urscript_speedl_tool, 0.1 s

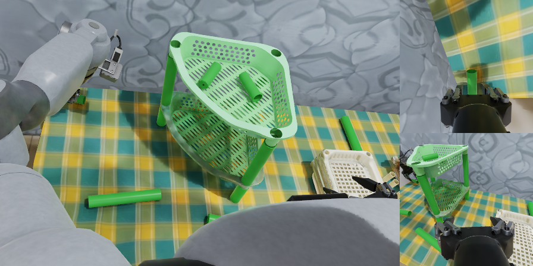R 469 632 388, -33 58 74, 91 -1 42, 90. L -184 816 689, -21 93 29, -15 26 -95, 46. Camera 846, 18 79 59, 97 -22 0

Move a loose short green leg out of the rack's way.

speedl(in_tool([0.000, 0.000, 0.000, 0.00, 0.00, 0.00]), a=5) # right
rq_move(0) # right
speedl(in_tool([0.004, -0.005, 0.016, 0.00, 0.00, 0.00]), a=5) # left
rq_move(135) # left
